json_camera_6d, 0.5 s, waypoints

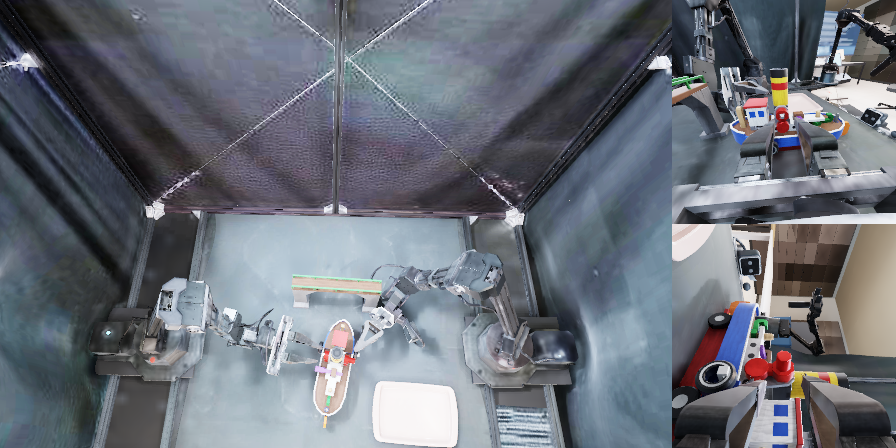R 60 326 1124, -58 72 -38, 6 -43 -90, 28. L -53 340 1117, 97 21 -14, -25 86 -44, 29. Camera 1251, 1 -44 -90
{"right": {"position": [0.060, 0.326, 1.124], "rotation": [0.810, 0.547, -0.210, 0.059, -0.432, -0.900], "gripper": 0.028}, "left": {"position": [-0.053, 0.340, 1.117], "rotation": [-0.026, -0.461, -0.887, -0.246, 0.863, -0.441], "gripper": 0.029}}

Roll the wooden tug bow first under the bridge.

{"right": {"position": [0.069, 0.324, 1.127], "rotation": [0.815, 0.536, -0.220, 0.049, -0.442, -0.896], "gripper": 0.028}, "left": {"position": [-0.064, 0.336, 1.119], "rotation": [-0.025, -0.454, -0.891, -0.239, 0.868, -0.435], "gripper": 0.029}}
